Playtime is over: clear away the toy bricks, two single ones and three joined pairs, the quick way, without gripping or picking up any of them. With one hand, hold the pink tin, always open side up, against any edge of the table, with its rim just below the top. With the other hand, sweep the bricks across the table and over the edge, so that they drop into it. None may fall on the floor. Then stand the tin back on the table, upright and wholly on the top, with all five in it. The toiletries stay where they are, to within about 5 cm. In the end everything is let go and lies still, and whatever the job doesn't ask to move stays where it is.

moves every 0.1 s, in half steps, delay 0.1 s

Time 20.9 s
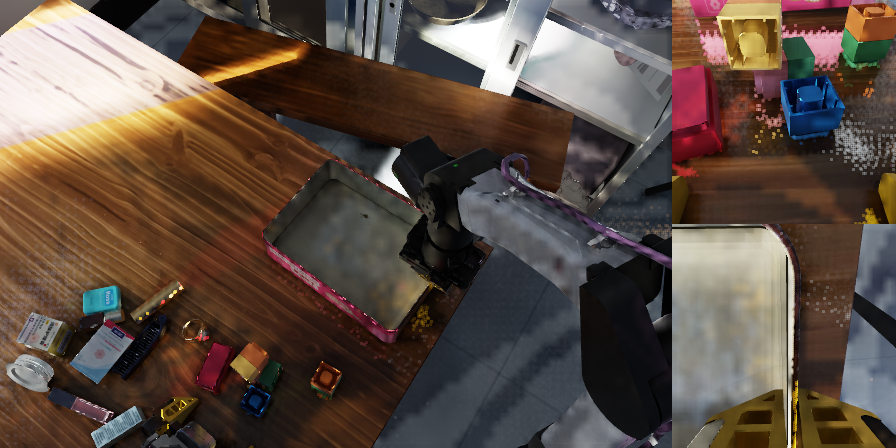C564 R534690321503600492579493439002 L460701272557537573579500438093

R495482518511500505499 L497508501494498501500
R495488514509500504499 L497508501493498503500
R495494511505500503499 L498510499493498503500
R496500509 L498510499493498503500
R497502508 L497508498494498501500
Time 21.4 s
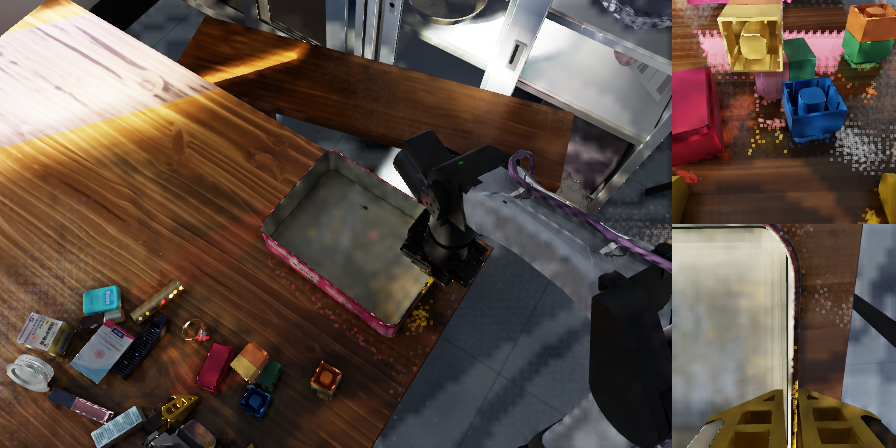C564 R534687322502600496579496439002 L460701273557537573579500438093

R495502507 L498508496494498501500
R497502505 L498508496494498501500
R497502505 L499508497494498501500
R498502503 L498508496494498501500
R496502502 L498508496494498501500
L498508496494498501500
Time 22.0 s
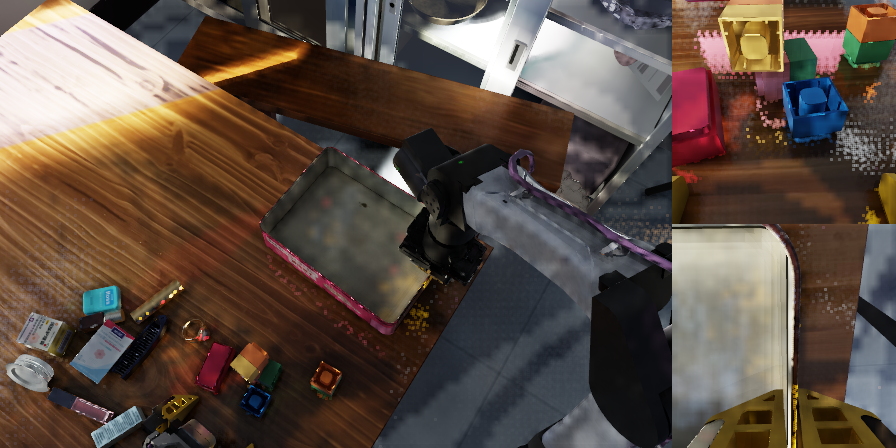C564 R534687323502600497579497439002 L460701273557537573579500438093

L498508496494498501500
L499508497494498501500
R516502516 L498500496494498501500
R530502533500498500499 L498492496494498501500
R548504553 L504492505494504501500
R561510562 L509492516494508501500
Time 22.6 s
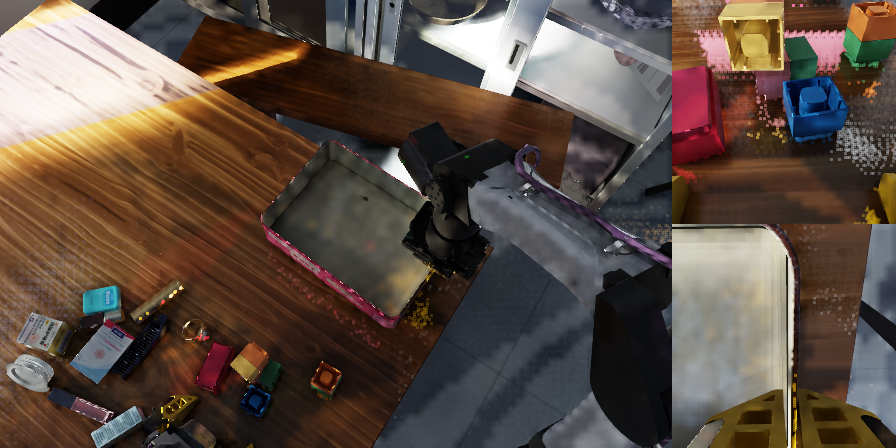C564 R536685326500600499579499439002 L460701273557539573579500438093

R556516553492494497499 L512490521498510499500
R553518549492492497499 L512492528498512499500
R556516549492490497499 L515492535502514501500
R561516549490490498499 L516492540502516501500
R566516548490492498499 L522492542503518499500
